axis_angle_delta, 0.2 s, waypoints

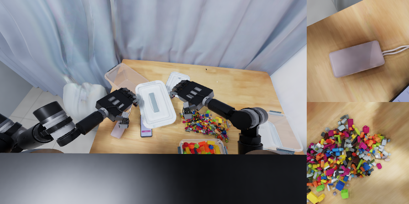R 450 -180 243, -14 67 -73, 85 -29 -43, 117, tips -37 84 168, 54 207 225, 67 239 202, 64 257 170. L 398 163 242, -14 -69 -71, -84 -30 45, 117, tips -34 -91 164, 40 -214 210, 51 -245 187, 49 -262 154. Base. Camera 114 1 904, 50 1 -87, 1 -100 0

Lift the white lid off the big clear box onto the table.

right position: 0.0 0.0 0.0; thumb: 0.0 0.0 0.0; middle: -0.1 0.0 0.0; ring: 0.0 0.0 0.0
left position: 0.0 0.0 0.0; rotation: -0.47 -0.68 0.56 0.1; gripper: 11.7; thumb: 0.0 0.0 0.0; index: 0.0 0.0 0.0; middle: 0.0 0.0 0.0; ring: 0.0 0.0 0.0
base: 0.2 0.0 -1.2
